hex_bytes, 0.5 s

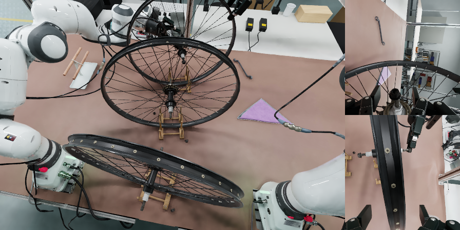R 246 384 729, -38 91 16, 5 -15 99, 78. L 27 553 810, 94 22 -24, 24 -97 3, 54. Camera 839, 0 87 49, 100 0 0

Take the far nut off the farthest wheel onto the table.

7FF8038028038057FCF9D7F47FF7FD80080080063F
